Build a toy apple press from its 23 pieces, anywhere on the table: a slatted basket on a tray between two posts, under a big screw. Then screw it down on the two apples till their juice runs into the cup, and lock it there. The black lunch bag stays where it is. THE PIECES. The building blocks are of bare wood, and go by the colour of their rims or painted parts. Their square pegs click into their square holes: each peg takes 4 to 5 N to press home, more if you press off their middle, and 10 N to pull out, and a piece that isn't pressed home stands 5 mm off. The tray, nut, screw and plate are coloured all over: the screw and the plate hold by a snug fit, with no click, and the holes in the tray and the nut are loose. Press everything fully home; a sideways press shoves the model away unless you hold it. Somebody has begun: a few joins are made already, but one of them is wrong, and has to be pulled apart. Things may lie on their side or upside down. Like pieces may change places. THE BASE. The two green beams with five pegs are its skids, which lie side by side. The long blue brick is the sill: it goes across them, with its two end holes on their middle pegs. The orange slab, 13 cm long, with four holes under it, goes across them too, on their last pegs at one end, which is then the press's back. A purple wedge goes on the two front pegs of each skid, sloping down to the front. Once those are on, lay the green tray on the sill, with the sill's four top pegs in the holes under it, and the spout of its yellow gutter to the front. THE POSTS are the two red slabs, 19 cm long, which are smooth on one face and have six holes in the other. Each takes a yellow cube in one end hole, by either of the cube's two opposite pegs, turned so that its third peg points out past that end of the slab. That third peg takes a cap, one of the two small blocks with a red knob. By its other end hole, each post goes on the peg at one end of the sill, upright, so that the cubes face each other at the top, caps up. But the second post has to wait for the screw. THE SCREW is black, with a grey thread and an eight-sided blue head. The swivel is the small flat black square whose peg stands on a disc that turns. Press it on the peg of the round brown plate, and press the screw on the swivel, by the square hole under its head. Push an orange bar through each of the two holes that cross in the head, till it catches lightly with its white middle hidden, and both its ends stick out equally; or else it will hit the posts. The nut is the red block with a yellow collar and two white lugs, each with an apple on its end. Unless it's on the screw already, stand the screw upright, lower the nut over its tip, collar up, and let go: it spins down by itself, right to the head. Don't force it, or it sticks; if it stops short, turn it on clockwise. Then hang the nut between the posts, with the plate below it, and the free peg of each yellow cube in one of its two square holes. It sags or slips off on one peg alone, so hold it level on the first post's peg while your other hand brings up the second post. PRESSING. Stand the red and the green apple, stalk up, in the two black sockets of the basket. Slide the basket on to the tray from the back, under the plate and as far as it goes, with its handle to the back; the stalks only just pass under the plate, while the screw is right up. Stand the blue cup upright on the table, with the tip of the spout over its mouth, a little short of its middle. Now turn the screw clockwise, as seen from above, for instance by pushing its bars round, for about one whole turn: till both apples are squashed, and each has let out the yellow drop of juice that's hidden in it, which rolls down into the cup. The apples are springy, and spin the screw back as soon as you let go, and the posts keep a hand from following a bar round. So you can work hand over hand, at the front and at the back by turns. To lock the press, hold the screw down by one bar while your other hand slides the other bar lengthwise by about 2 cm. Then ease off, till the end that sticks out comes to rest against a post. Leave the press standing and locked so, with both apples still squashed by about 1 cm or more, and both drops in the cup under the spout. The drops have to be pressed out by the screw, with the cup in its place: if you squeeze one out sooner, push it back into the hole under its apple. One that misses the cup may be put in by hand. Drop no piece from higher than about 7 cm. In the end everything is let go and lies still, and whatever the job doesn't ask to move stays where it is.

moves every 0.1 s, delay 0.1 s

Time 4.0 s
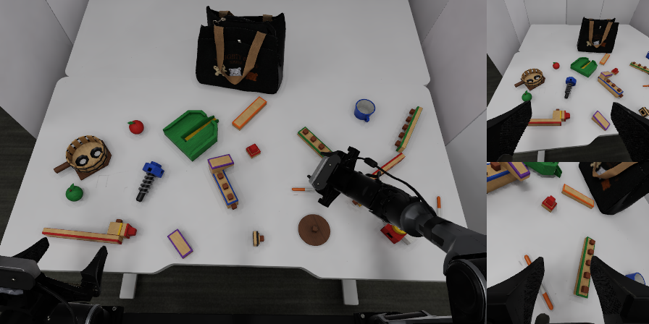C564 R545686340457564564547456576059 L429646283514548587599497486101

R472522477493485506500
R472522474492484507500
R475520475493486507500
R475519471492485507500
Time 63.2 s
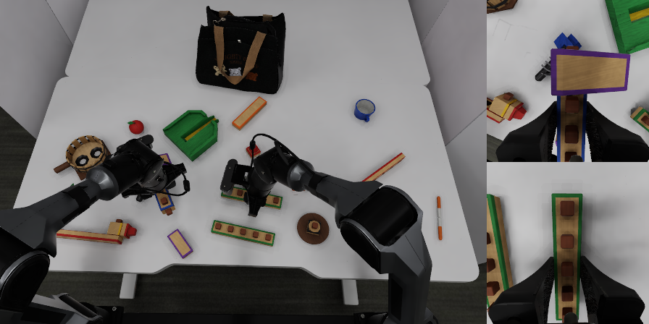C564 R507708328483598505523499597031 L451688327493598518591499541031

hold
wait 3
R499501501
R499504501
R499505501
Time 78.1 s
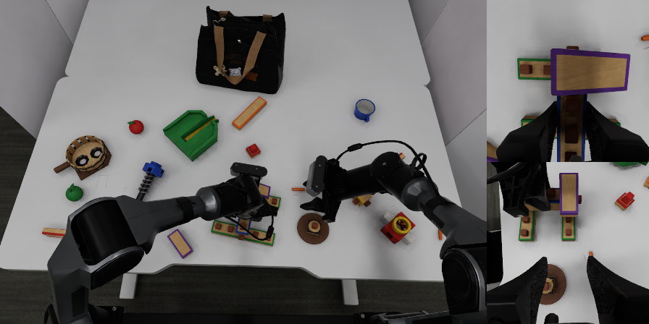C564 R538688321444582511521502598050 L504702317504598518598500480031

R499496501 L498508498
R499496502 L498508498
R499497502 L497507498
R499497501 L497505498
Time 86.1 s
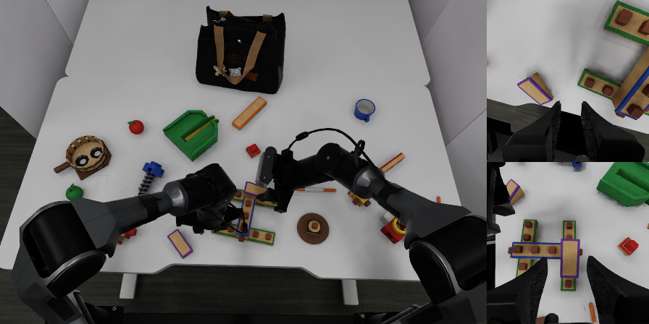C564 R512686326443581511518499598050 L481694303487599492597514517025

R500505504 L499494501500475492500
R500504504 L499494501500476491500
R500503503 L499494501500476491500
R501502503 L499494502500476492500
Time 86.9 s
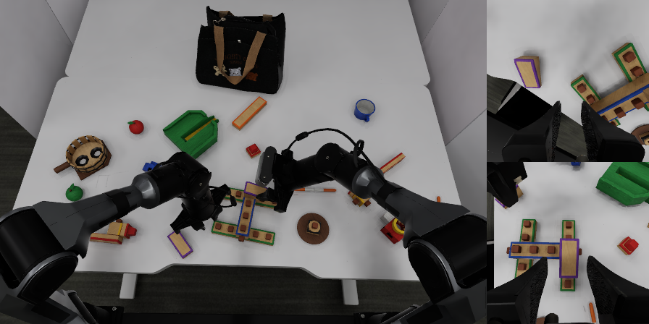C564 R512686326443581511518499598050 L481690306508599491576499565025

R500502503 L499493503500476491500
R501502503 L499494503500475491500
R501502502 L499494503500475492500
R501503502 L499494503500475492500
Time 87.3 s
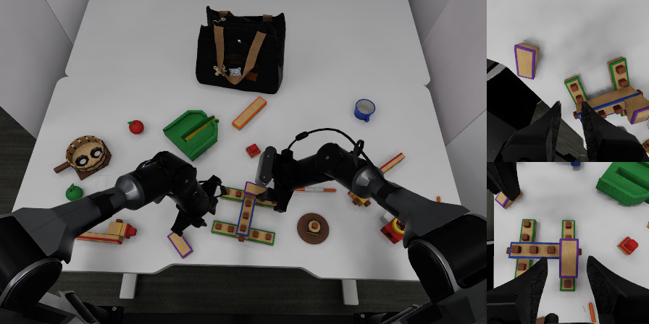C564 R512686327443581511518499598050 L481688308519598496556493583025

R500503502 L500494503500477492500
R500503502 L500495503499478492500
R500502502 L508499504497483490492
R501502502 L517503506495488488492
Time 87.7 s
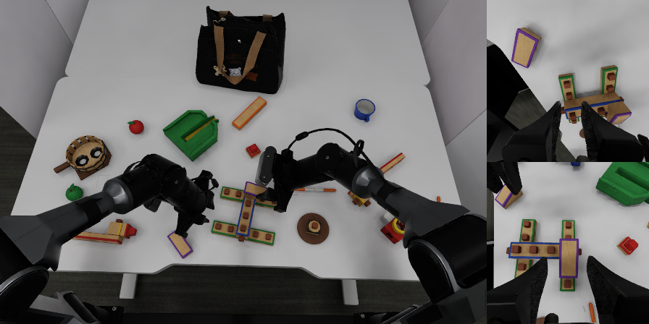C564 R512686327443581511518499598050 L481686310527596501534490593023

R501503502 L527508509493492486485
R501503502 L532512510492495486488
R500502502 L532511511493497486500
R500502502 L521507508496498490500
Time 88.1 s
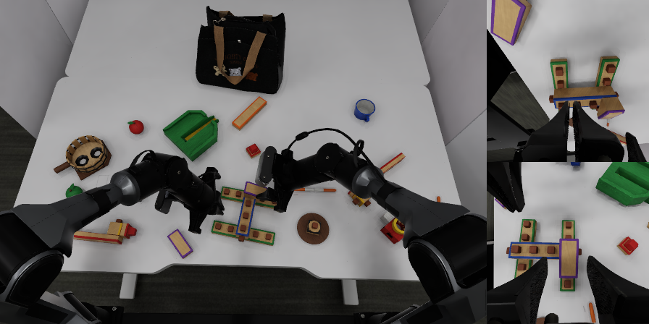C564 R512686327443581511518499598050 L490688312540592496524494597003

R500502502 L517505507497499492496
R501503502 L516505506497499493500
R501503502 L516505506496499493500
R501502502 L514505505497498494500
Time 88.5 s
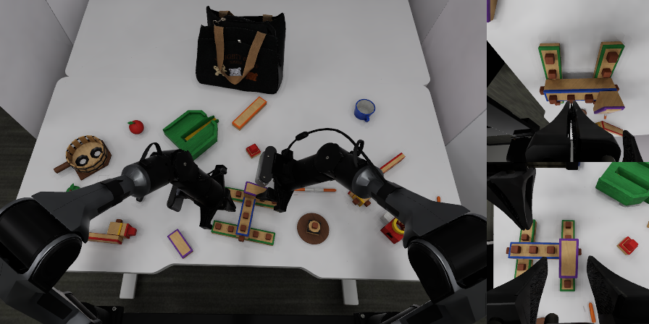C564 R512686327443581512518499598050 L496690314548587492523497597000

R500502501 L511504505497498495500
R500502501 L509503504498498495500
R500502501 L509503504498499495500
R500502501 L509503504498499496500
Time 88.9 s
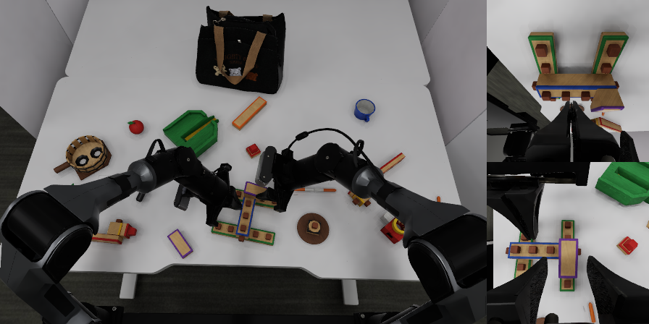C564 R512686327443581512519499598050 L499691315553584490521499598000

R501502501 L509503504498499496500
R501502502 L506502502498499497500
R500502501 L503502501
R500502501
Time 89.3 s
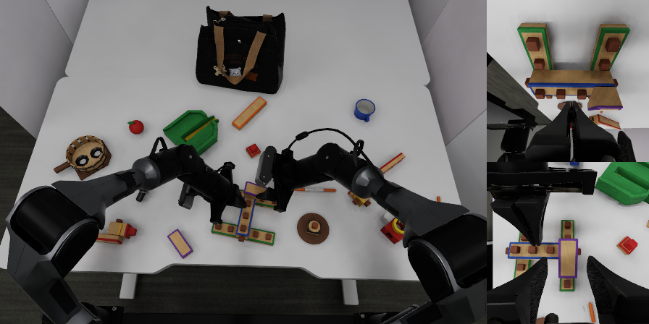C564 R512686327443581512519499598050 L502692317556582489521499598000

hold
hold
hold
hold
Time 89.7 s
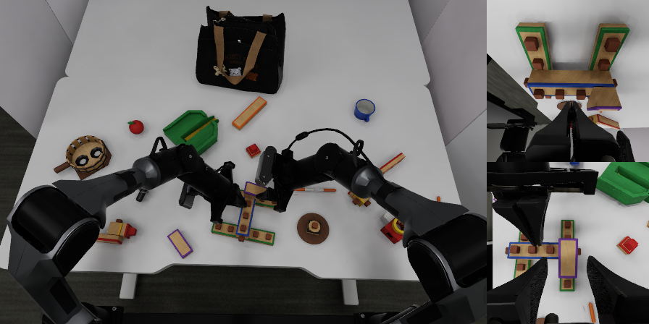C564 R512687327443581512519499598050 L502692317556582489520499598000

hold
hold
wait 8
R495509501 L505506498
R490517502 L509510497
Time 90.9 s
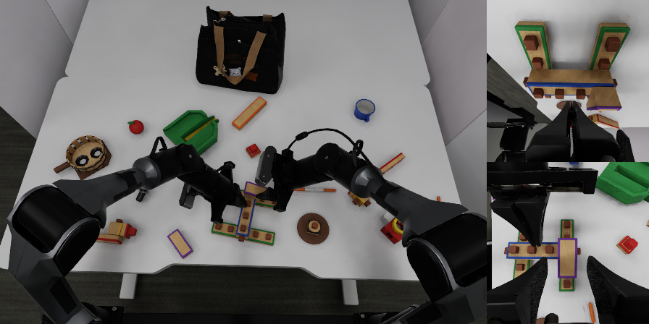C564 R512687327443582512520499598050 L502692317557582489520500598000

R490515502 L509509498
R490514501 L510508499
R491512501 L509507501
R491512502 L508507501502500500500
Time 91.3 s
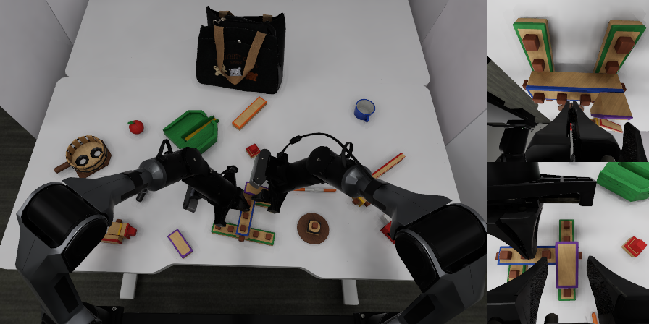C564 R509693328444582512520500598050 L504695316556582487520502598000

R492510502500500500500 L507506502
R494506501 L506503502
R497502500 L504504501502501501500
L503505501
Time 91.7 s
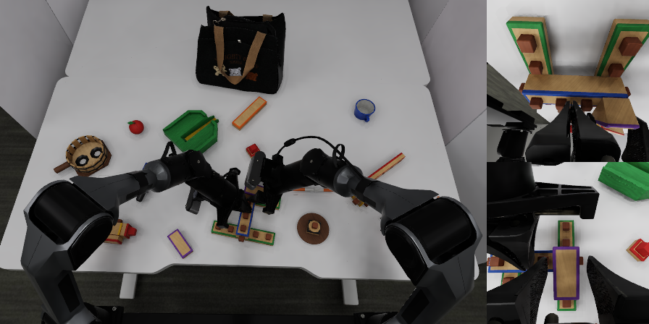C564 R507696329444582512521500598050 L505698315556582487520502598000

L503505501
R499500500500500501494 L501507500502501502500
R499500500500500501494 L500509499
L500510499
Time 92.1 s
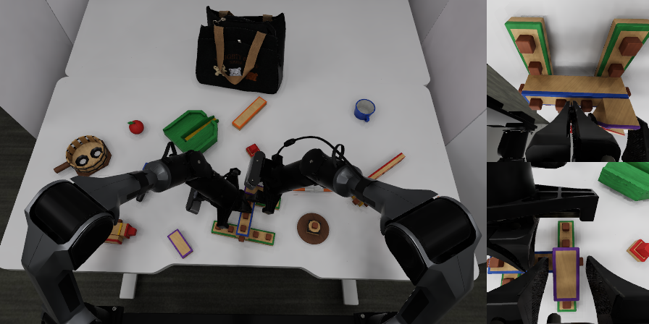C564 R507696329443582512521500598046 L505698315556582487521502598000

R500500499501499500460 L500509498
R500500499501499500460 L500509498
R501500500501500500470 L500509498
R501500500500500500470 L500509498
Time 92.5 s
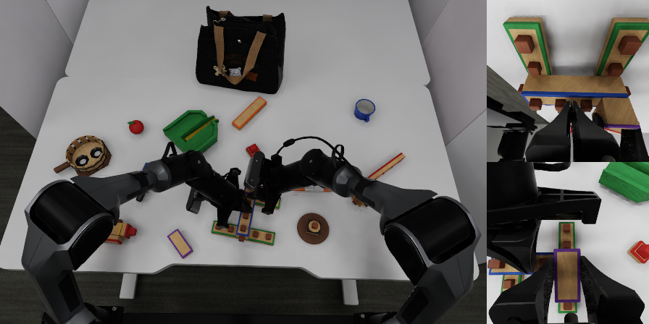C564 R506696328443581512521500598031 L505698315556582487521501598000

R501500500500500500470 L500509498
L500509498
L500509498
L500509498
L500509498
L500509498
L500509498
L500509498
L500509498
L500509498
L500509498
L497514496499501504500
L493520494499502506500
R499498500 L491525492498502507500
R498495501501500500490 L488530490498503508500
R498492502501500501490 L485534488497503509500
R498489504502501501490 L483538486497504510500
R497486505503501502490 L484537487497503510500
R496484506503501502490 L484536488497503510500
R496481506503501502490 L484535488497503510500
R495478507504501503490 L485535488497503510500
R495476509504501503490 L485535488497503510500
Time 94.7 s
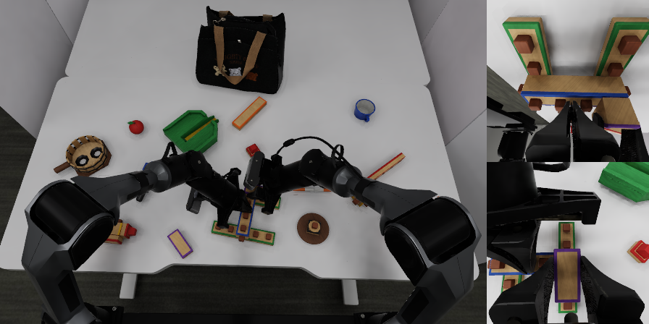C564 R506696328443582512521500598031 L505698315556582487521501598000

R494474509505501504490 L484535488497503509500
R493474509505501504490 L484535488497503509500
R493471510505501505490 L484535488497503509500
R492468511505501505490 L484535488497503509500
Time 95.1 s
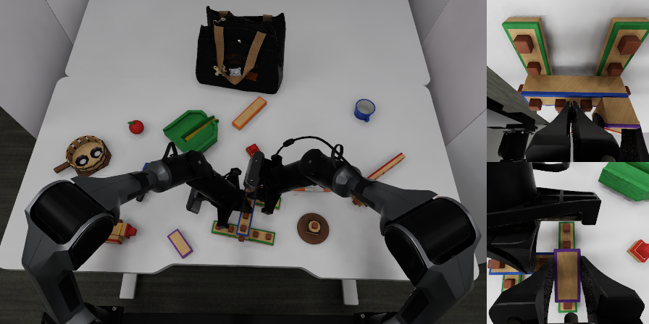C564 R507696328444582512521500598031 L505698315556582487522501598000

R492468510505501505490 L484535488497502510500
R492469510506501506490 L484535488496502510500
R492469510506501506490 L484535488496502510500
R492469510506501506490 L484535488496502509500
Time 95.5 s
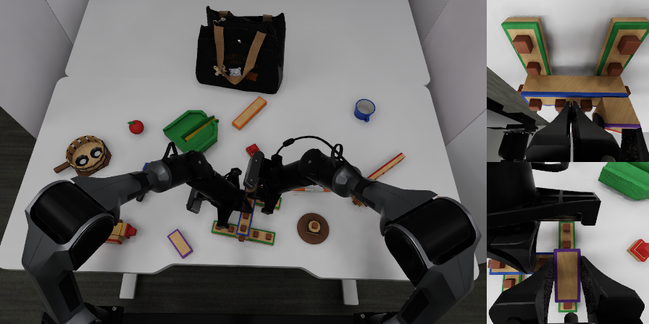C564 R507696328444582512521500598031 L505698315556582487522500598000

R492469510505501506490 L484535488496502509500
R492469510505501506490 L484535488497502509500
R492469510505501506490 L484535488496502509500
R492469510505501506490 L484535488496502510500
R492469510505501506490 L484535488496502510500
R492473510505501505490 L484535488496502509500
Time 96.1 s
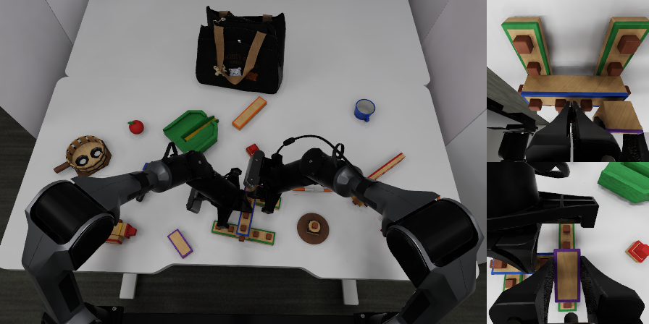C564 R506691329442580514521498598031 L505698316555582487522500598000

R498496503 L484535488496502509500
R501511497497501498490 L484534487496503509500
R501512497497501498490 L484534487496503509500
R503502496498500498490 L489525490497502507500
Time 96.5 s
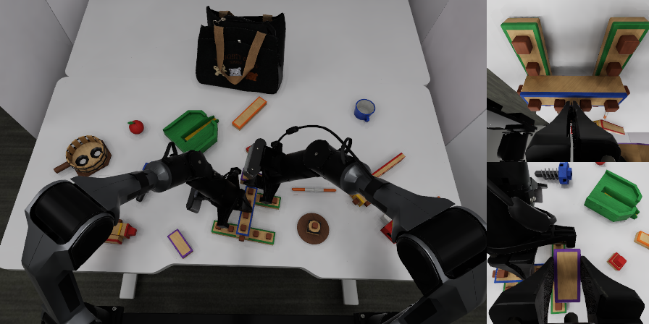C564 R504684332439577519522494597031 L505698316555582488522500598000

R504492496499500498490 L494516493498501505500
R512497493 L498509495498500503500
R519506489498499498490 L501501497499500501500
R524529484494497495490 L501495498500500500500
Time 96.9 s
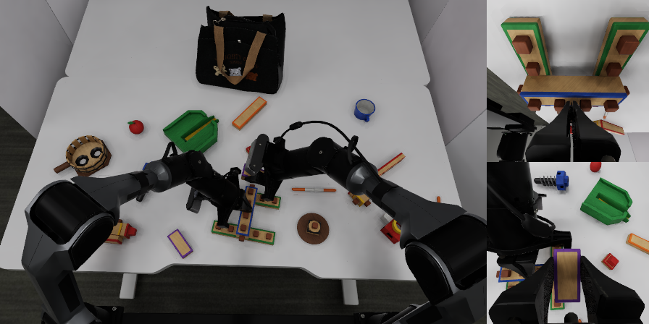C564 R506678333438576522524492597031 L505698316555582488521500598000

R529547481491497493490 L502489501501499499500
R523545483491497493490 L502489501
R517546484491498494490 L494479502
R513547485491498495490 L487468503
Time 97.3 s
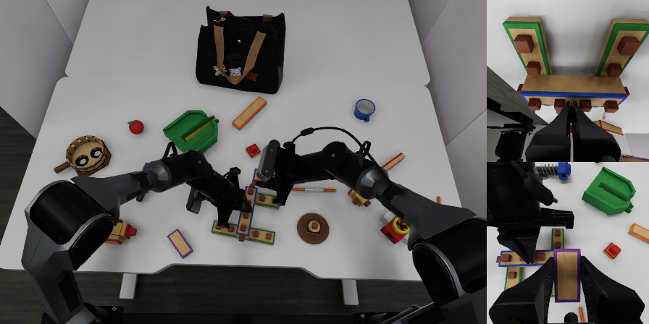C564 R512683331439577520522493597031 L505697316555582488520501598000

R511550486492498495490 L476465501502505499514
R510551488494499495490 L468468499502508500509
R509542490495500495490 L463482493503513501519
R509533491495500495490 L460496486503518502514
